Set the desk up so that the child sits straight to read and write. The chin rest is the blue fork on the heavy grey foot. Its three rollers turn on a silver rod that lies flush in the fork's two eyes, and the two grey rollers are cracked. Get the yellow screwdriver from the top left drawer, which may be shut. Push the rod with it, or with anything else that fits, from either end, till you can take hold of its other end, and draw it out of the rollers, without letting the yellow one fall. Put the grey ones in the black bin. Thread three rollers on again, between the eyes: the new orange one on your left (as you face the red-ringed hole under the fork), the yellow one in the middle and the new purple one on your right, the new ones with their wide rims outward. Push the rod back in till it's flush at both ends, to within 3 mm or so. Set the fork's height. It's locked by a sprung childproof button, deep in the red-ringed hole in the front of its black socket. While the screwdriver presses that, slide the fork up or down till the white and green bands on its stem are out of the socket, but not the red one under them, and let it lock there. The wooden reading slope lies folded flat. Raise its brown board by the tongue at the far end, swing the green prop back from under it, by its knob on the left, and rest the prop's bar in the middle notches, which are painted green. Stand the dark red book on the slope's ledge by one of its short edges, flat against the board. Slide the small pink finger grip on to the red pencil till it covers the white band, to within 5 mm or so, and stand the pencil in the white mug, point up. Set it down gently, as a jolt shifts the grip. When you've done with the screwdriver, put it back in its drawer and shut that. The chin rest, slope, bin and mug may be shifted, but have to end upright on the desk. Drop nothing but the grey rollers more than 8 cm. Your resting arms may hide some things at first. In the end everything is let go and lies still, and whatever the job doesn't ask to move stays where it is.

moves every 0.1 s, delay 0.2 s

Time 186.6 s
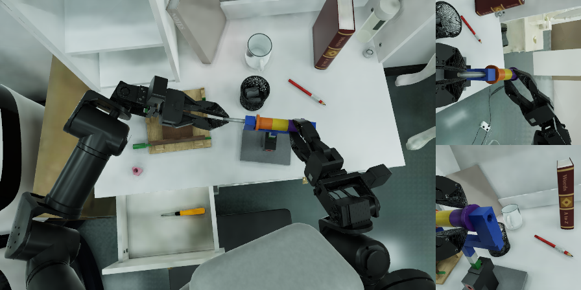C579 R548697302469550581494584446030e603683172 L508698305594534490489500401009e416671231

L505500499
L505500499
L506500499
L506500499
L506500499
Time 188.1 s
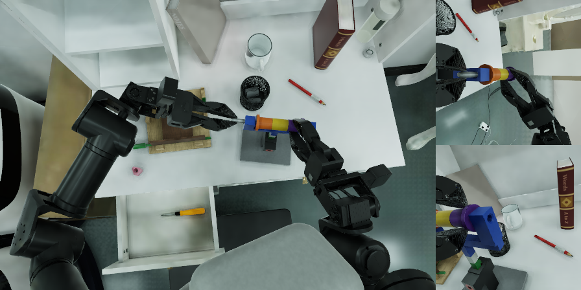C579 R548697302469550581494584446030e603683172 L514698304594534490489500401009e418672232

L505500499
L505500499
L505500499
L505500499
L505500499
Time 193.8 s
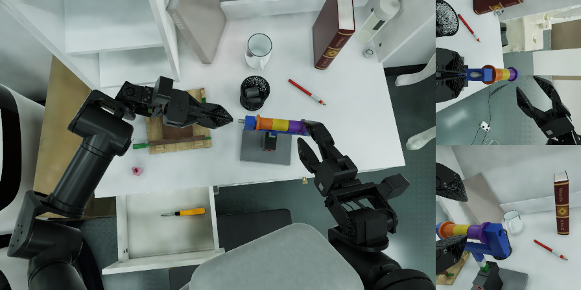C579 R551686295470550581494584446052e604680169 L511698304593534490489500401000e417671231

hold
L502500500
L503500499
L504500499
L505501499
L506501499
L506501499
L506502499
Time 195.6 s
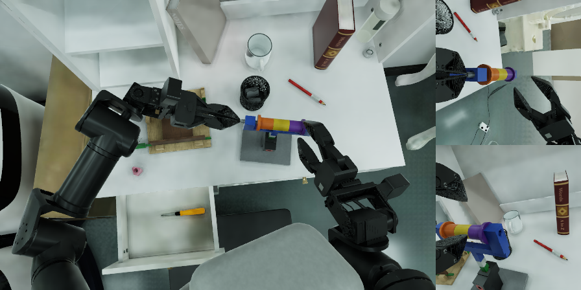C579 R551686295470550581494584446052e604680169 L516698304594534490489500401000e418672232

L506500499
L507500500
L507500500
L505500500
L502501500
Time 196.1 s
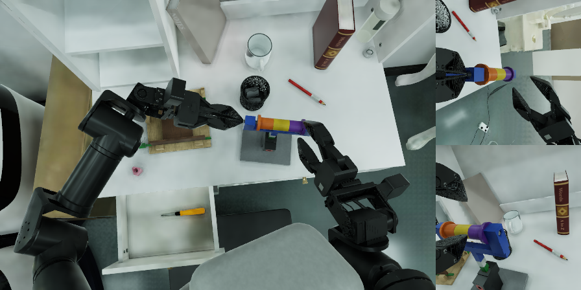C579 R551686295470550581494584446052e604680169 L518697304594534490489500401000e419673232

hold
L502501500
L502501500
L502500500
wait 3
R504498503500500500492 L495500500500499500536
R508495506500500500492 L489501500499499501536
R512492509501500500494 L484502500499498501529
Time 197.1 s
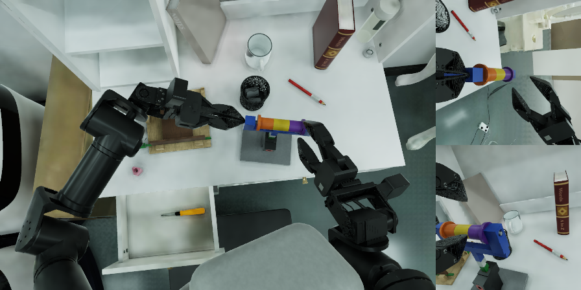C579 R551686296470550581494584446051e605680169 L518697304594534490489500401003e419672232

R511492509 L484501500500498501512
R512492509e500504507 L486503497499496502500
R511493508e498505507 L489504494498493502500
R513494509500500500500 L490506490497492503500
R512495509 L491507488497491504500
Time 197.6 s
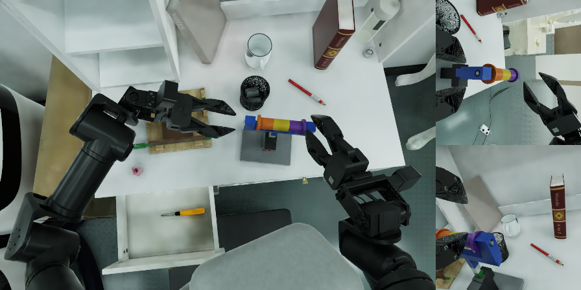C579 R556682300469550581494584446045e608681174 L512699303593536496496498400036e414671228

R513496510499498498500 L492506488497491504500
R512498509498496498500 L492506487497492503500
R514500510499495498500e508499510 L492506488497492503500
R514503509498494498500e508499509 L491507487497491504500
R515507508496494498500 L492506487497491504500
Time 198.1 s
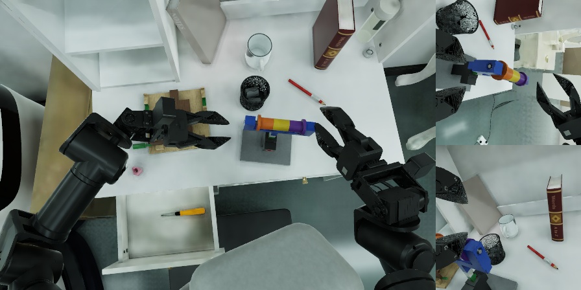C579 R560681303465552578498582444045e613680179 L509702298591542507511493401036e408670219

R513508508496493498500 L492506487497492504500e493501481
R513509508496493498500 L492506488497493503500e495502482
R513509508496494498500 L492505489497492503500
R512509508497494498500 L491506488497492504500
R510509508497495499500 L493506488498493503500
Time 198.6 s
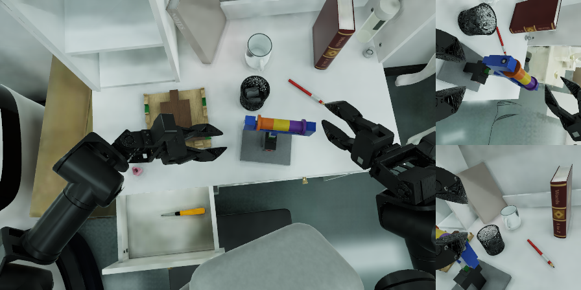C579 R566686306456560567509577437045e620678185 L505705292585549520529488405036e403670209

R510510508496497499500e507498513 L493506488498493503500
R509510508496497500500 L492507487497493503500
R508510508496497500500 L492506488497493503500
R509510507496498500500 L492506489498493503500
R506510507497499501500 L492505489498494503500
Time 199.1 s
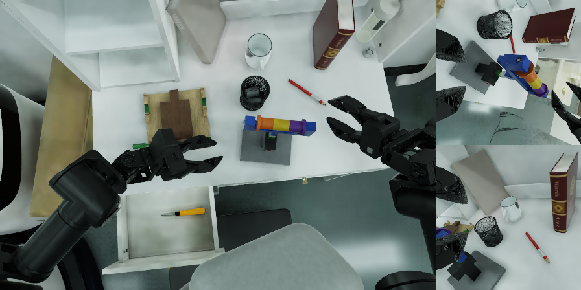C579 R570691310452564560515573434045e624676191 L502708286580554528541486410036e401668203

R506512507497500501500 L492506488498494503500
R505512507496502502500 L492506488498494503500
R505511508496504503500 L493507486498494502500
R504512508496504503500 L492507488498494502500
R503512507496503503500 L493507488498495502500
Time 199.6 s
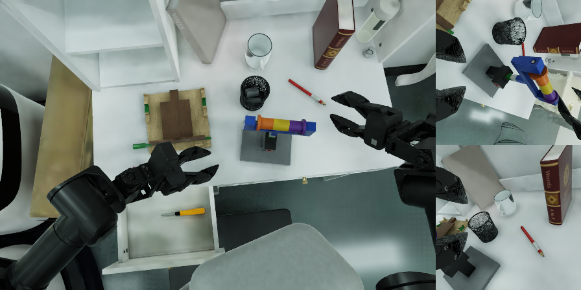C579 R574696314451567556512569428045e626675196 L498712280572559536553486416036e399667195

R503511507496505504500 L492506489498495502500e501501485
R503512508496507504500 L492506487498495502500e501501484
R502512508496507504500 L493505488498495502500
R502511507497506504500 L494506488498495502500
R502511507497507505500 L493506489499495502500
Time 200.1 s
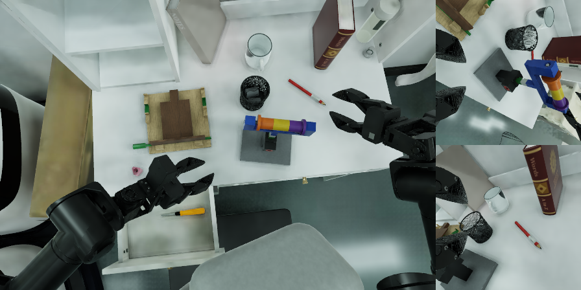C579 R576702317453568556501564423045e624677198 L495714275567562540561485422036e399667188

R503512508495508505500 L494506487499496501500
R502512508495509505500 L493506487499497501500
R501511509496509505500 L492506488498496502500
R500512508495509505500 L492506488499496502500
R501511508495509505500 L493506488499497501500
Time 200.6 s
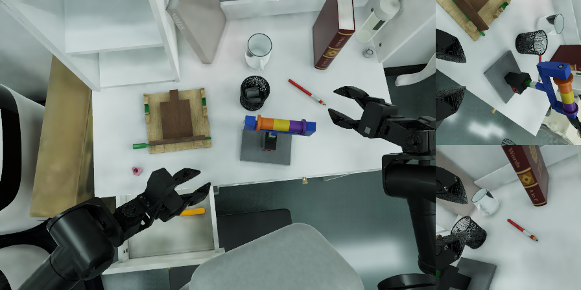C579 R578707321455569558484557419045e620681200 L492717269562565544567485427036e398664181

R500511508495508505500 L493507487499497501500
R501512508494508505500 L492506488499497502500
R501511509494508504500 L493506487499497502500
R501511509494508504500e487509514 L493506488499497501500
R500511508493508504500e487508516 L493506487499498501500
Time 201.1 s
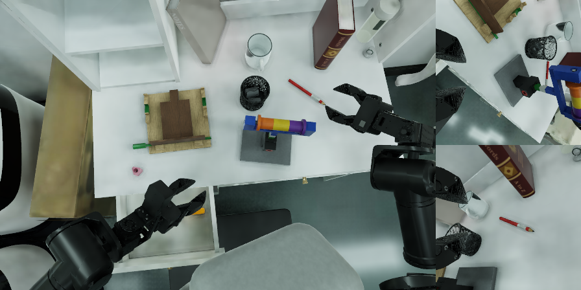C579 R580714326460571557464545418045e615685206 L488721263557567547572486432036e397660173

R501511508493508504500 L492506488500498501500e495485490
R501510509493507503500 L493506488500497501500e495484490
R501511509491506502500 L493508486499498502500
R501510510491505501500 L493507487499498502500
R502510510491505500500 L493506488
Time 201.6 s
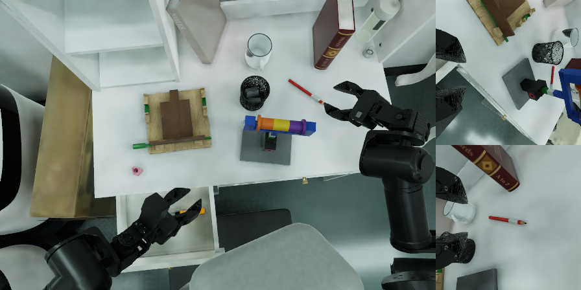C579 R581720329463577551450530419045e611686215 L485724257554569549576487436036e397654166

R503510509490505500500 L493505488499498501500
R502510509490504500500e508487529 L493506487
R503510510490503499500e510483531 L494506488500498501500
R504510509489503498500 L493507487499497501500
R503510508488502497500 L494506487
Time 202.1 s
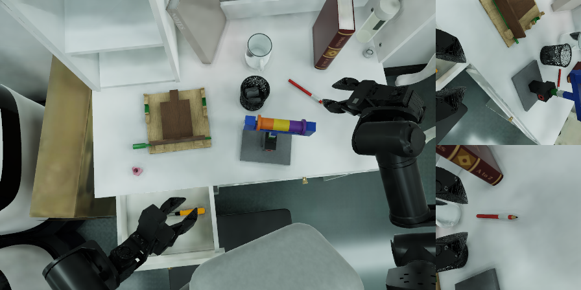C579 R583726334467586539443515419045e611682229 L482726251550570551578489438036e397649161

R504510509488502497500 L493505488500498501500e498486494
R504511508492501498500 L493506487499498502500e498486495
R503513506495501498500e505486516 L492508486498499502500
R501515502495501498500e506487513 L492507487499498502500
R503513503495500498500 L493507488
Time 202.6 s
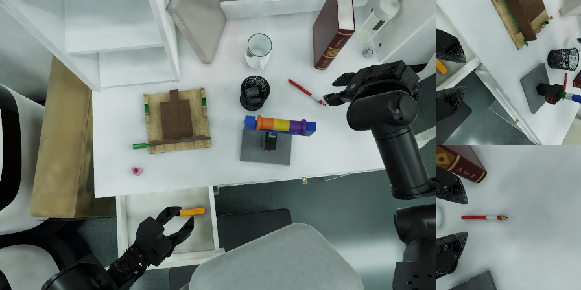C579 R584731337471592526440503420045e611677241 L479729246547571552580490441036e397644156

R501514502 L493507487499498501500
R499515500 L492507487499498502500
R498516499 L492507487499498502500
R499515499e501500499 L492507488499498502500
R500509499e503498500 L492507488499498502500
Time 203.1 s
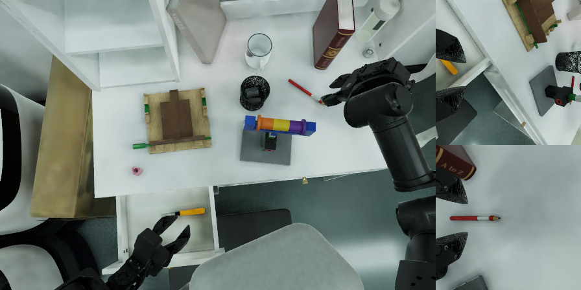C579 R585738338473594521440500420045e611674245 L476732240544573553582491444036e399639152

R501503499 L492507488499498502500e499490497
L492508487499498502500e499490498
L492508486499498502500
L492508486498498502500
L493507486498498502500
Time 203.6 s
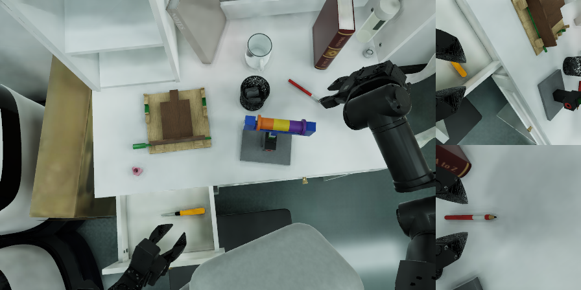C579 R585741337472594521440500420045e611674244 L472735234539575554585494447036e400634149

L493507487499498503500
L493507486499498503500
L493507485498498502500
L493507486498497502500
L493507487498497503500
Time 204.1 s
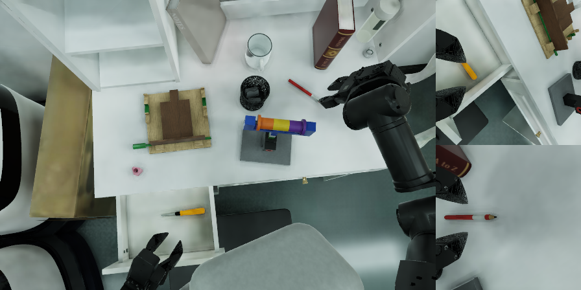C579 R585741337472594521440500420045e611674244 L469738227534577554586497450036e401631146

L494507486498498503500
L493508486499498503500
L493508486499498502500
L493507485498497502500
L492507486498497503500
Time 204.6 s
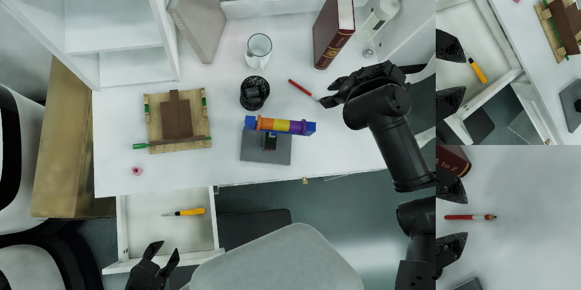C579 R585741337472594521440500420045e611674244 L466740222528579554588500453036e403629143

L493507486498498503500
L494507486498498503500
L494507486498497503500
L493507485498497503500
L493507485498497503500
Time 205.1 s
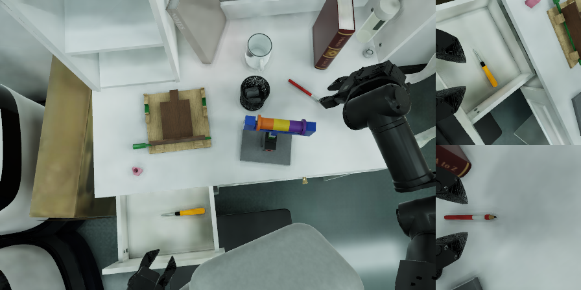C579 R585741337472594521440500420045e611674244 L463743216522582553590504457036e405627141

L494507486498497503500
L494507486498498503500
L493507486498498503500
L493507486498497504500
L494506486498497503500
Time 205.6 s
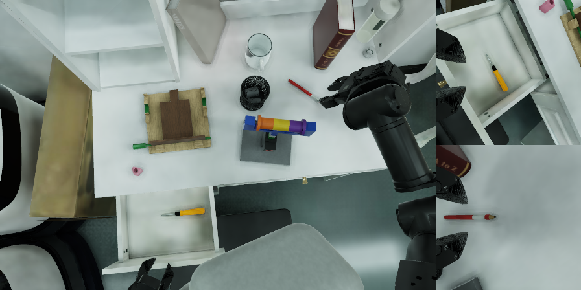C579 R585741337472594521440500420045e611674244 L459746210514584552592508462036e408627138

L494507486498497503500
L492507487498497504500
L493507486498497504500
L493506488499498503500
L494508487498498503500
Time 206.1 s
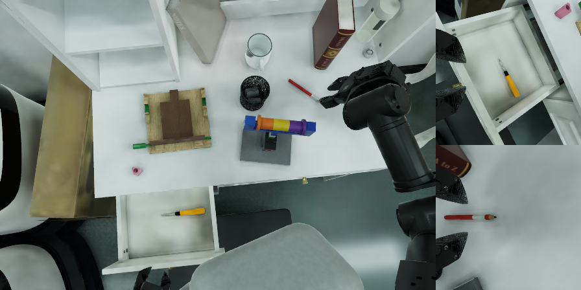C579 R585741337472594521440500420045e611674244 L456749204505586550593514467036e410626136

L493509487498497504500
L494509488498497503500
L495508489498498503500
L495510491499498503500
L496512493
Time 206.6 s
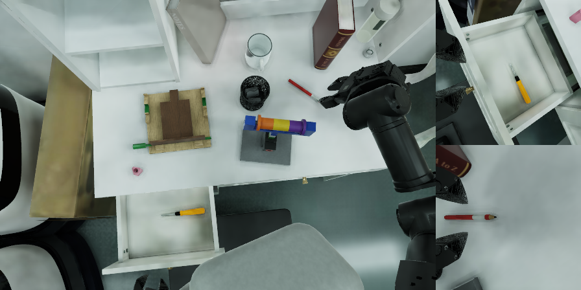C579 R585741337472594521440500420045e611674244 L453753198499588548594517470036e413627134

L497509496
L499508498
L500510499500500501500
L499511500
L499510500
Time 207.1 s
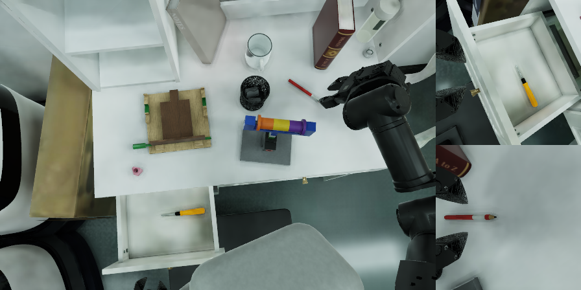C579 R585741337472594521440500420045e611674244 L452757196496588547594519472036e415630133

L499509499
L500508498
L500506499e506504496
L500506500e506504496
L498506500
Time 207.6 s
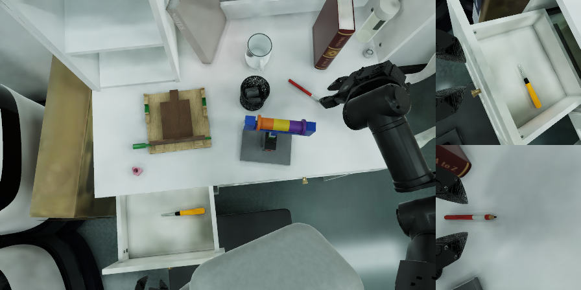C579 R585741337472594521440500420045e611674244 L452761196496588547594520472036e416634132

L499506500
L500505499
L500505499
L500505500
L500504500
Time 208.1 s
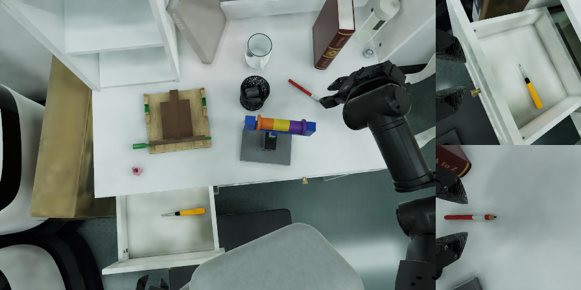C579 R585741337472594521440500420045e611674244 L451764196495588547594520472036e418636131

L500504500
L500505499
L500505499
L500505499
L500505500
